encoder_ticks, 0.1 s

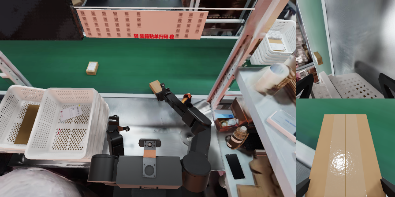R joints -60 20 73 -56 -63 -6 24, 680 -85 70, 73 39 -56, 48 -87 3, 75. L joints 5 3 3 133 -127 -81 35, 381 241 104, 82 3 -58, -58 2 -82, 99. Camera -149 6 1176, 57 1 -82, 2 -100 1
1366,2276,2873,1410,1336,1985,2320,75,2102,2079,2081,3563,604,1121,2450,99

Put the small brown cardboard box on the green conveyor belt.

1374,2239,2854,1432,1332,1884,2322,35,2102,2079,2081,3563,604,1121,2450,99
